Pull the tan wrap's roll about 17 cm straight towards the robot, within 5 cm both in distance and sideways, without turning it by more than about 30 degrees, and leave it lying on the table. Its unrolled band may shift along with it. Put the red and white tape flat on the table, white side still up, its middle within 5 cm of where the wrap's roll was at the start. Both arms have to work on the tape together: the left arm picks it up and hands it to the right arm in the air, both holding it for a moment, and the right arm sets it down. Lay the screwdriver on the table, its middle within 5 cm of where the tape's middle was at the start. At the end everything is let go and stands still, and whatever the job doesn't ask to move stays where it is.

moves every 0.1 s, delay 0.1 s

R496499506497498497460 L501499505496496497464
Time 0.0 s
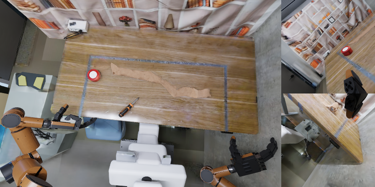C580 R656731215507560580400501508150e651725124 L392733266507534594600501492151e345717193

R492498512493495494460 L501498510493492494464
R487495519490492491495 L502497516490487490500e497496503
R484494524487490488500e512498504 L503497520486483487500e496496503
R483493526486489487500e514497505 L503498520485483487500
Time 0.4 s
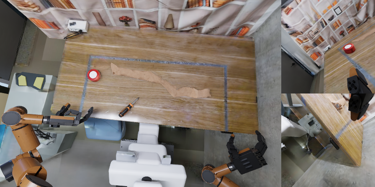C580 R651729222508569572401513498106e655725126 L393732272497546589599489509116e345716195

R483494526486489487500 L504497522486483487500
R481494527487489487500 L504497522486483486500
R481494528486489487500 L504497522486483486500e509502506
R481495528486489487500 L504497522486483487500e507501505
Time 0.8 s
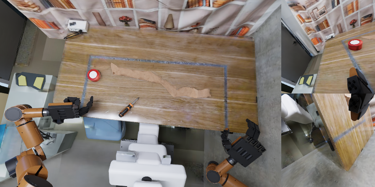C580 R643727234513582556408530477106e661723130 L394731281486567573589475539116e350717199

R481496529486488487500 L503499523485482487500
R480496530485489487500 L503499524485482486500
R480496530485489487500 L504499523486483486500
R479497531486488487500 L504500524486482486500
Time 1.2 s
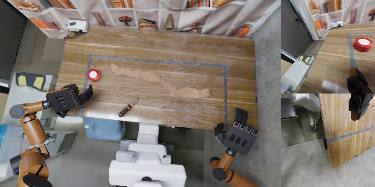C580 R634726247523590538422540453106e665723138 L395731291485585550568472568116e356718201

R480499530486489487500 L504501524485482487500
R480500531486490488500 L504502524486483487500
R478500533486489488500 L504502525486483486500
R477501534486488488500 L504503526485482486500e512501505
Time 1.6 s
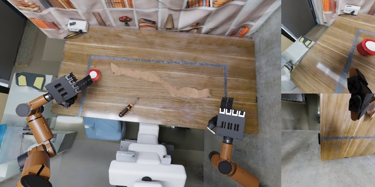C580 R625727260538590522441541431105e663723150 L396732302494596526540479589116e363720204

R477502534486489488500 L504504526486482487500e511501504
R476504535486489487500 L504506526486483487500
R475505535486489488500 L504506526486483487500
R475506536486489488500 L504508527485483487500
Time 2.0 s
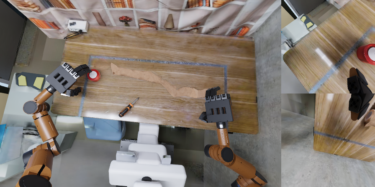C580 R617729273551585511460535415105e658722166 L398734312508600506514493599116e369720206

R476506535487490488500e495468559 L505509527486483487500
R482505528490493491500e500467550 L504506522489486490500
R489501523493495492500 L503505516492490492500
R494501511497497496500 L502503508496496496500
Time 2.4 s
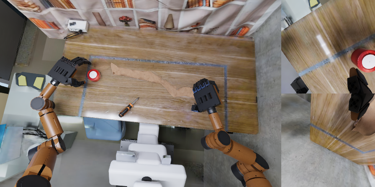C580 R607733288566575502480521404105e655711189 L399738324529595489488515598116e376719210

R498499502e502495504 L501500502
Re503497502
hold
hold
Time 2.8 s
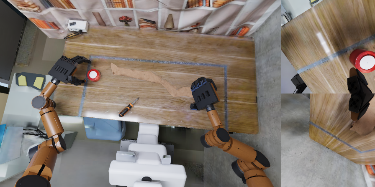C580 R605733290567574503482520404105e654708192 L399738325531594487487518597116e377719212

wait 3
R504512496 L501511501
R508523493 L503522502
R516535495e522498491 L506529503
R522543498e526495491 L508535504
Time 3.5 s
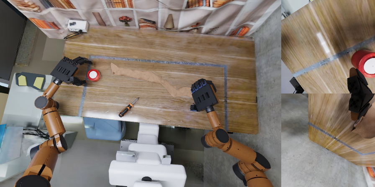C580 R608740288566575503481520404106e657710189 L400745326530594487487517598116e379719212

R520530500 L509524504
R512518499 L510511504
R505509500 L506504502
R501502500
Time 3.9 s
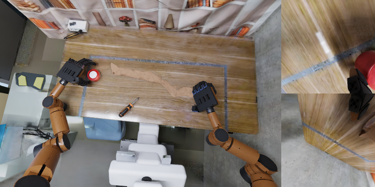C580 R614752288567574503482520404106e663709186 L403753328531594487487518597116e383718213

hold
hold
R500504506500500500460 L500501500500500500460
R500507512500500500460 L500501500500500500460
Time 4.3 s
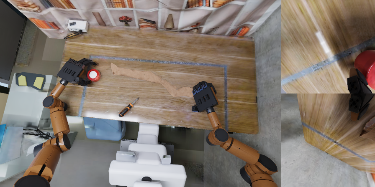C580 R614752288567574502482520404086e663709186 L404753328531594487487518597099e383718213

R500504507500500500473 L500500500500500500471
R500500502500500500473 L500500500500500500476
L500500500500500500493
hold
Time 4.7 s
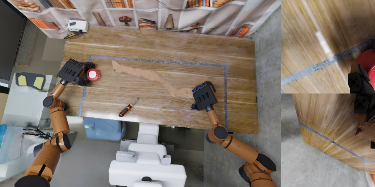C580 R614754291567574502482520404038e662709187 L404754328531594487487518597052e383718213

hold
hold
hold
R498500486 L500488500
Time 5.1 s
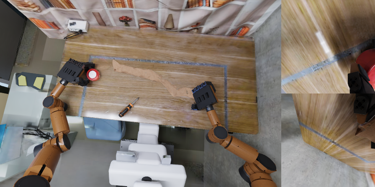C580 R614754291567574502482520404039e662709187 L404754328531594487487518597052e383718213

R497500472500502500500 L501475500
R496502463499503500500 L509464497
R495502458499502500500 L518457494
R494501457500502501500e506506485 L534469490500501501500
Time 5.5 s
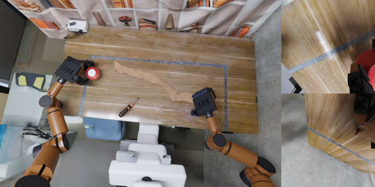C580 R613753278567574500479520404038e663712182 L407741327532594486487519597052e383719212

R494501457500502501500e505505486 L547483487499502501500
R495501456500502499500 L552491486499502501500
R495502456500502500500 L552495486499502500500
R495501461499502501500 L542497488
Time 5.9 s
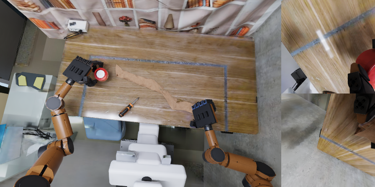C580 R611753259567574498475520405038e664715175 L427734321531594484489520597053e389721208

R496501467499502500500 L530498492499501500500
R497501481 L516499496
R499501496 L503499500
hold
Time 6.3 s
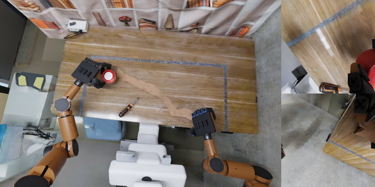C580 R610754248567574496473519406038e663718169 L438733318531594483490521597053e395722206

hold
hold
R498495494500500500540 L515499496
R496490488500501500540 L530499491499501500500
R485473492500503500531 L544500487499502500500
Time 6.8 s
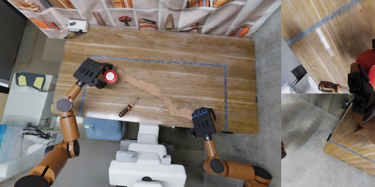C580 R610752247567574496472520406072e661719170 L442733317531593482490522597053e398721205

R476457498500504501518 L555499485499502500500
R465454507502505506505e455494536 L559499483498502500500
R459456513503506510500e454487541 L559499483498502500500
R456467522505504516500 L559498483498503499500
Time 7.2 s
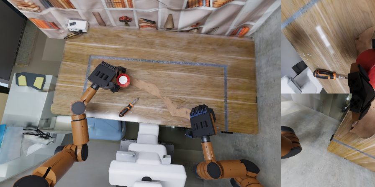C580 R599735247563577491464519409097e646719179 L465733311530593479492524597053e412720201

R453480528507504522500 L560498483498503499500
R457487529508504523500 L560499483
R458490529508504524500 L559499483499502499500e519490494
R459491530508504524500 L560498482498503499500e516489499
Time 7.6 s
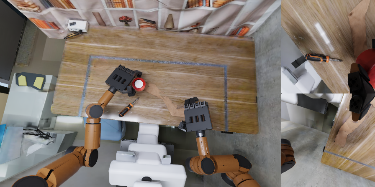C580 R578727259532595498453514413097e635716185 L491733303530592476495527596053e426714196

R459492530508504524500 L558499483498503501500
R459493530508504523500 L549499486
R458492530508504523500e484492509 L539498489
R458492529507504523500e482490511 L520499494e498497506
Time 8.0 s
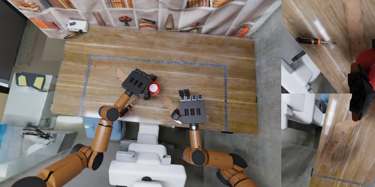C580 R559723272494599509444504418097e628715187 L513733297529592473498529596053e434709195

R460492529508504522500 L504499498e488504509
R467494524507503518500 L498501501
R476496517504502513500
R488497509502501506500
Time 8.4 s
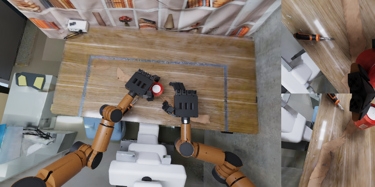C580 R543720284464591520440493421097e620711190 L517733296529592473498529596053e433709197

R497499502e499496505 Le494502505
Re502497504 Le494502506
hold
hold
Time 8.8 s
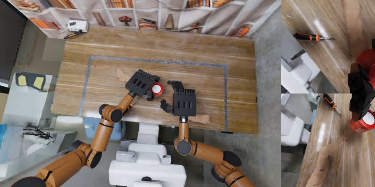C580 R541720285462590521439493421097e618709191 L517733296529592473498529596053e431709197

hold
hold
hold
hold
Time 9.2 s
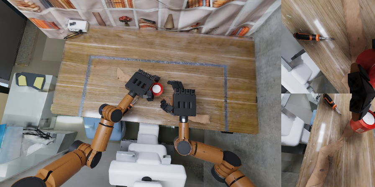C580 R541720285462590521439493421097e618709191 L517733296529592473498529596053e431709198

hold
hold
R494511503
R488523505
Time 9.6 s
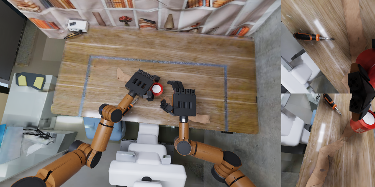C580 R541721285461590521439492421097e617709191 L517733296529592473498529596053e431710198

R483529509
R479532512
R484520510
R489508507e486489504
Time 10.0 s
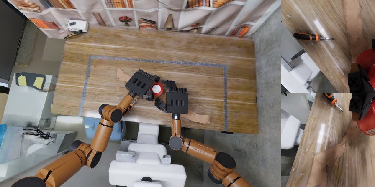C580 R533732289461590521439492421097e609707190 L517733296529592473498529596053e431710198

R494503504e494492505
hold
hold
hold
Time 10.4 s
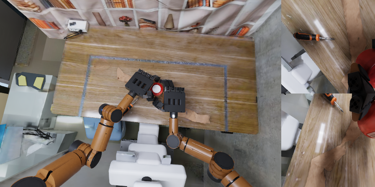C580 R531734291461590521439493421097e606704191 L517733296529592473498529596053e431710198

R500500500500500500460
R500500500500500500460
R500500500500500500482
R500500500500500500493
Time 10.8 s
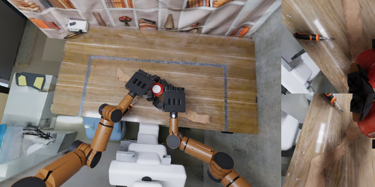C580 R531734291462590521439493421058e606704191 L517733296529592473498529596053e431710198

R500500499500500500495
hold
hold
hold
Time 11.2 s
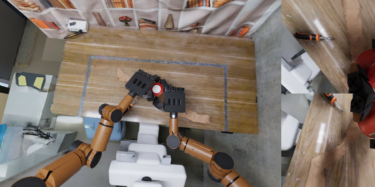C580 R531734291462590521439493421054e606704191 L517733296529592473498529596053e431710198

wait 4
L499500500500500500540
L499500500500500500540
L500500501499500500521
L500500500499500500509
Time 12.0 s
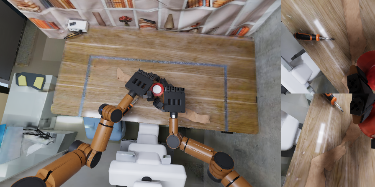C580 R531734291462590521439493421052e606704191 L516733296529592472498529596093e431710198

hold
hold
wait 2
L494498501
L488496502
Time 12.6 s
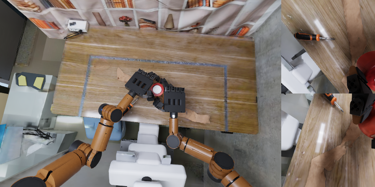C580 R531734291462590521439493421052e607705191 L516732296529591472498530595099e430710198

R516500499499501500500 L472494499503500498500
R531499498499502500500 L459492496505499496500e464527492
R547500498498504500500 L462503485509497493500
R558501498497505500500e550509506 L470511475514496490500
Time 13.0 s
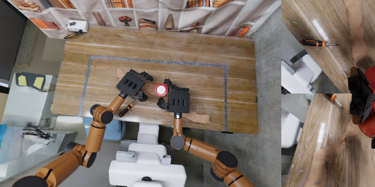C580 R541733290462590521438492422052e615707192 L504729295535591479498523597099e420718193

R562500498497505501500e552508503 L469518466513491496500
R562500497498504500500 L467520462511486502500
R563500496498505500500 L468516463509482506500
R562500496497505500500 L471516465506480511500
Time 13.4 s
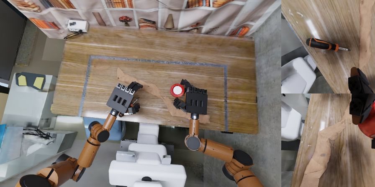C580 R567733288463591520432489427052e637711191 L490734281539592504482503598099e405728171

R563500497497505500500 L474513467503479511500
R564500497498505499500 L476512469502479511500
R562501496498505499500 L477515468501478512500
R563501496497505500500 L482514469501481512500
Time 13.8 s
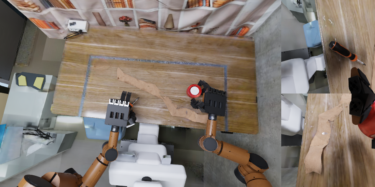C580 R594733287465592519427486433052e656712186 L477739268516597521451490587099e411724151

R554518497497504500500 L487507479502486509500
R547535497498504499500e526501477 L490504485501490507500
R528542498e510506482 L495502493501495504500
R510544499 Le495503515
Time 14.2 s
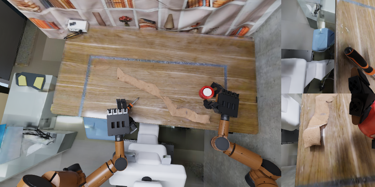C580 R615743286466592518423484438052e669711179 L470743260499597524437481575099e411724153

R502531499 Le493505517
R501517499 L502498501
R501507499
R500502499 Le498501505
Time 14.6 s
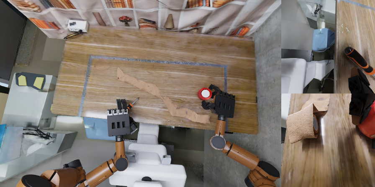C580 R616754285467593518423484438052e668713177 L471743260498597524437480575099e410725157

Le497501507
hold
hold
hold
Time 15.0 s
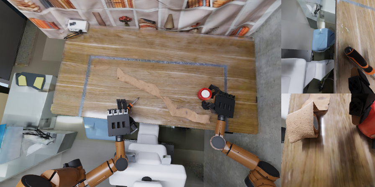C580 R616754285467593518423485438052e668713177 L471743260498597524437480575099e410725158

R500500500500500500540 L500505500498500500476
R500500500500500500540 L500509500496500500476
R499499499500500500535 L500513501494500500500
R499499498500500500523 L500517502492501500500e496502516
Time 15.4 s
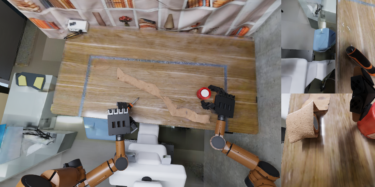C580 R616754285467593518423485438098e668713176 L471746260498598520437483576075e410725159

R502494495500500501507 L500518502492501500500e494503520
R506489492 L501516503493501500500
R507469491500504500500 L500514502494500500500
R505450492500508500500 L500510501496500499500
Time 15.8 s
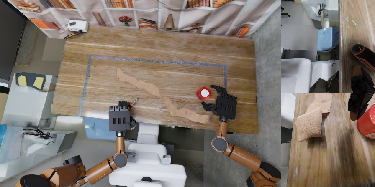C580 R618749283467593518422484439112e670712176 L471753261498600508438492578075e409726163

R500455494500506501500 L500508500496501500500e494502516
R499464496500504501500 L500506500497500500500e493502520
R500481499 L501501502
R499495500
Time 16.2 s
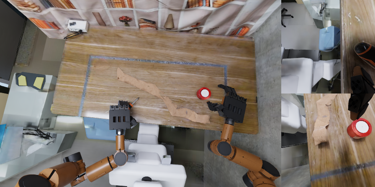C580 R619732280469593520417484446112e668712178 L471756261499600503438497578075e408726167

hold
hold
L499501503500500501460
L498501505500500501460
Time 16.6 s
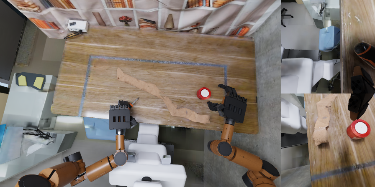C580 R619731280469593521417484446112e667712178 L471757261499600503438497578056e408726168

L499501504500500500483
L499500501500500500486e496501508
Le496501507
hold
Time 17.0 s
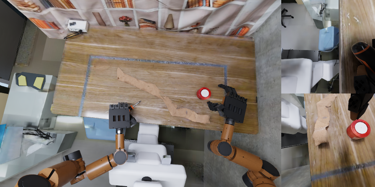C580 R619731280469593521417484446112e667712178 L470757262498600503438496578019e407726170

hold
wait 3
L500486500504500500500
L500472501508500499500
L490463510510500499500
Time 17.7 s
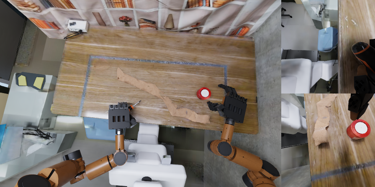C580 R619731280469593521417484446112e667712178 L470752262499600508438493578021e406726171

L479457519510500500500
L466474530505500500500e471504522
L458491539500500500500e466503525
L455496542498500500500
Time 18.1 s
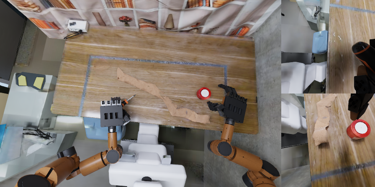C580 R619731280469593521417484446112e667712178 L461740270499599517438486577021e399728176

L454498542497500500500
L454499542497500500500
L454499542497500500500
L453498542497500500500e477496516
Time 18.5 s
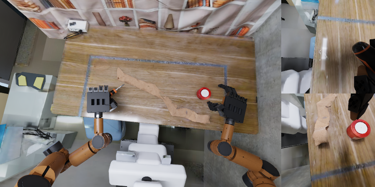C580 R619731280469593521417484446112e667712178 L439740291499599512438490578021e384727187

L453497542497499500500e480495515
L453499541497499500500
L454498542497500500500
L455506540497500501500
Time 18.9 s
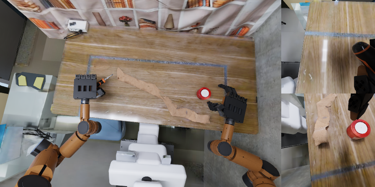C580 R619731280469593521417484446112e667712178 L419739309499600507438494579021e373724195

L458515539498500501500e485491514
L473530523e502502498
L488542509499499500500
L494533502
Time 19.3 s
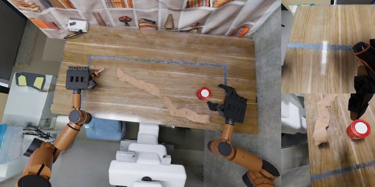C580 R619731280469593521417484446112e667712178 L406749322499600504439496579021e368721199

L497518500
L499509500
L500502499
hold
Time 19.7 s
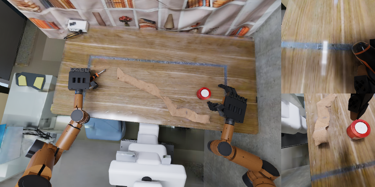C580 R619731280469593521417484446112e667712178 L405756322498600503438496579021e370723197

hold
hold
L500500499500500500540
L500499499500500500540
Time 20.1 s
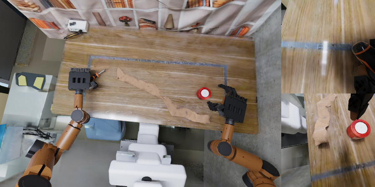C580 R619731280469593521417484446112e667712178 L405756322498600503438496579034e370723197

L501499498500500500522
L501499497500500500509
L502492496
L502484494
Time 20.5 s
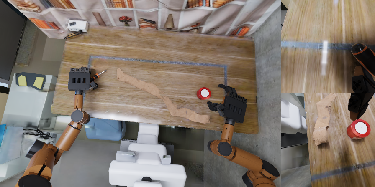C580 R619731280469593521417484446112e667712178 L405755321498600503438496579069e370723197

L503467495
L502452497
L503456498
L503465498e499494511
